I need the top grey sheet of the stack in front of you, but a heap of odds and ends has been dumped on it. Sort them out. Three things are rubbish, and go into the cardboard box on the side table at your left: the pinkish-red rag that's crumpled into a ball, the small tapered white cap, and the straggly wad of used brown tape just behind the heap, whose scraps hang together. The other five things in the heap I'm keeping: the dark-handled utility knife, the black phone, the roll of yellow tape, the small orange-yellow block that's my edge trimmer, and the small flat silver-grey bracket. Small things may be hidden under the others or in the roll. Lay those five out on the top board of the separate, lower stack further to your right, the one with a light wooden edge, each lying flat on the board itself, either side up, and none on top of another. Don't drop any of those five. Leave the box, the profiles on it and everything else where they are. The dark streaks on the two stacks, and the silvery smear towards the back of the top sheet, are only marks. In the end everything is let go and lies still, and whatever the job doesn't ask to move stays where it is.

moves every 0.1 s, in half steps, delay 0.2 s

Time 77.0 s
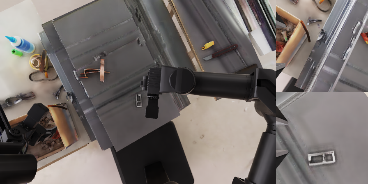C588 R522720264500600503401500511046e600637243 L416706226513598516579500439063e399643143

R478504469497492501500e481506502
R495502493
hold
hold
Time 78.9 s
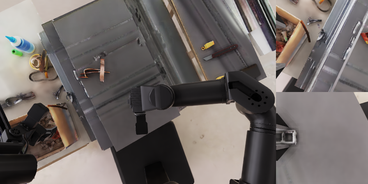C588 R508729247500600500400500494025e588643245 L416706226513598516579500439063e399643143

R502452501
R513422509501508503490
R530410515501514503490
R550412525501520503490
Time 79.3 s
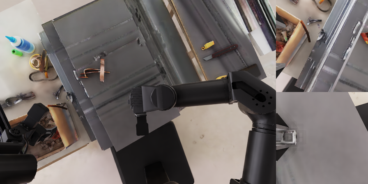C588 R510723247500600500400500495026e591640245 L416706226513598516579500439063e399643143

R562420529503524504490
R570426530503528504490
R569426528502528505490
R568424530502526505490
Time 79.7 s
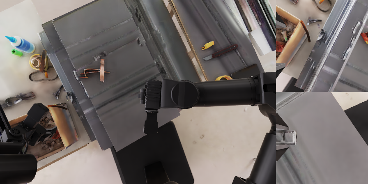C588 R521707251500600500401500511026e604633242 L416706226513598516579500439063e399643143

R568424530503526504490
R568426530503528504490
R568426530503528504490
R540454518503516504490
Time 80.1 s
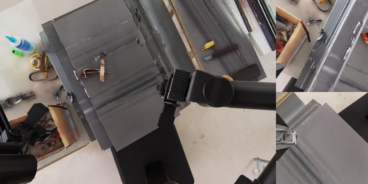C588 R535693257498600500405498530026e618628236 L416706226513598516579500439063e399643143

R510482507
R499496497
hold
hold
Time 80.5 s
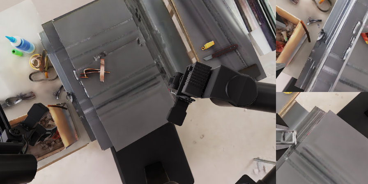C588 R542685260497600501408496539026e625626232 L416706226513598516579500439063e399643143

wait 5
R499502506e499502502
R499510520498504504490e499508502
R503524539499510506490e499516502
R510536556498514508490e502524501
R518550572496518512490e503532499
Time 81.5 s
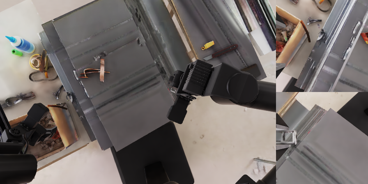C588 R542686262494600501409494540026e625627232 L416706226513598516579500439063e399643143

R531564585496524512490e504538497
R550580592497528510490e504544496
R567594594496530509490e505548494
R589608589496532507490e507550490
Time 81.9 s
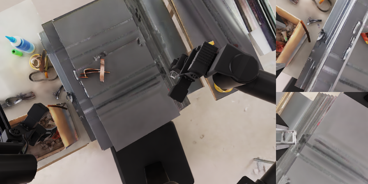C588 R546696278486599502416487552026e626634231 L416706226513598516579500439063e399643143

R611620582497534505490e509550487
R632628566497534501490e510550485
R651632551497534496490e509550482
R663630532496534494490e510548480
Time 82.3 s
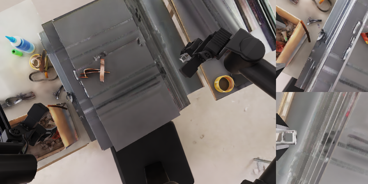C588 R564717296480598505430482569025e627643229 L416706226513598516579500439063e399643143

R673624513497532492490e511544479
R674614493498528490490e512540477
R670602478496526489490e512534477
R657586467496524489490e511530479
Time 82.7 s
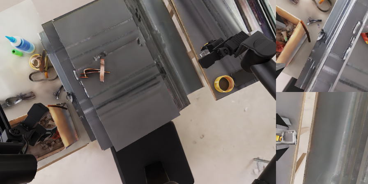C588 R595741303484598510446483583025e629652226 L416706226513598516579500439063e399643143

R642570462497520487490e510526480
R617554462496516489490e509520482
R588538468497510492490e506514487
R551522479498506495490e504508493
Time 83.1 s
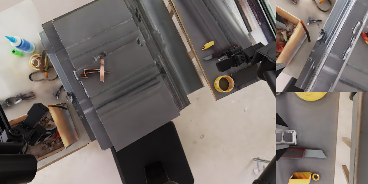C588 R625756298492599510459487590025e632657221 L416706226513598516579500439063e399643143

R521510490e502504496
R508504497
R502504496
R499504497
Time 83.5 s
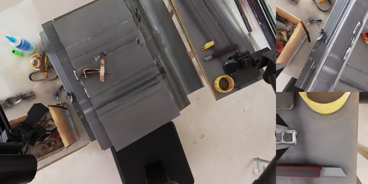C588 R634759295496599510462489592025e632659220 L416706226513598516579500439063e399643143

hold
hold
hold
hold
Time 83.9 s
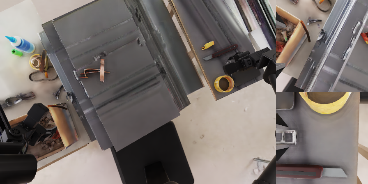C588 R634760295496599510462489592025e632659220 L416706226513598516579500439063e399643143

hold
R501504498
R501508498
R500510500
R500510500
R501510498
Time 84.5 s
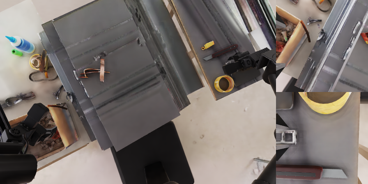C588 R634761295496599510462490592025e631660220 L416706226513598516579500439063e399643143

R501510498
R501510498
R499510497
R501510498
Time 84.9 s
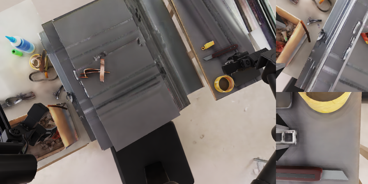C588 R634762295496599510462489592025e630661221 L416706226513598516579500439063e399643143

R501512498
R501512498
R500500500
R500500500
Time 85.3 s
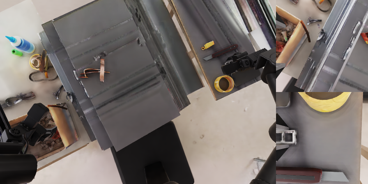C588 R634764295496599510462489592026e629662222 L416706226513598516579500439063e399643143

hold
hold
R500500500500500500515
R500500500500500500515
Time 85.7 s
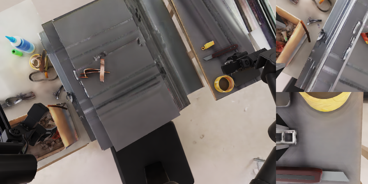C588 R634764295496599510462489592025e628662222 L416706226513598516579500439063e399643143

R500500500500500500512
hold
hold
hold
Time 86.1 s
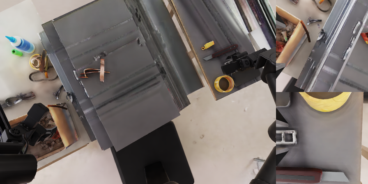C588 R634764295496599510462490592038e628662222 L416706226513598516579500439063e399643143

hold
R500476500
R500450500
R504416502502500501540
R504398502502500501540
R521398486504500502540
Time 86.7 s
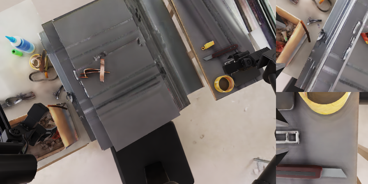C588 R634757294496600509462490592045e633657219 L416706226513598516579500439063e399643143

R533406470504500502538
R553416453501502498526
R553424448500500500514
R557426444
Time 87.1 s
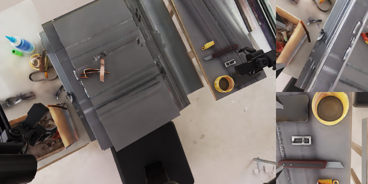C588 R638738290495599510462489592098e644645210 L416706226513598516579500439063e399643143

R558428442
R537456467
R514486489
R496500500
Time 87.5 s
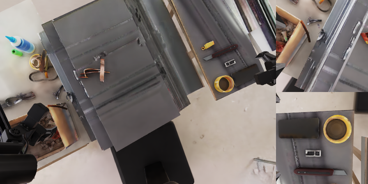C588 R649724280495599510462489592107e651634200 L416706226513598516579500439063e399643143

hold
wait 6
L503502508501502498500e500502504
L513508531502508496500e504506522
L528516561504514493500e510514547
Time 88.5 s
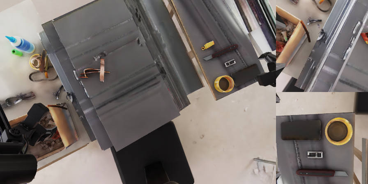C588 R650723279495599510462489592107e652632199 L416705226513598516579500438063e399644144

L545522585504520491500e518518572
L556528602504524493500e529520590
L569532613503532495500e539518605
L580532614501538498500e553512614
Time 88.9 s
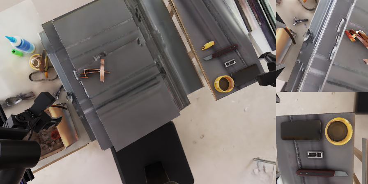C588 R650723279495599510462489592107e652632199 L421708237518597517573498432063e401646151

L584532609498540504500e564506617
L585528603497542510500e577500615
L580522591496544516500e585494607
L573516577496544521500e589490596
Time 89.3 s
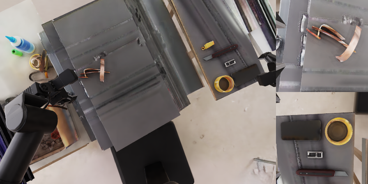C588 R650723279495599510462489592107e652632199 L436715260524596513553498415063e411649173

L563508565495542524500e587486581
L550500552495536524500e583484566
L538494541496530522500e571484551
L525492530497522519500e555488534
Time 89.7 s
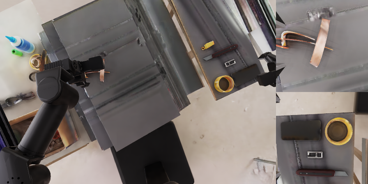C588 R650723279495599510462489592107e652632199 L452719277511599502520500402063e429647193

L513492518499512511500e533492519
L505496507e513496506
hold
hold
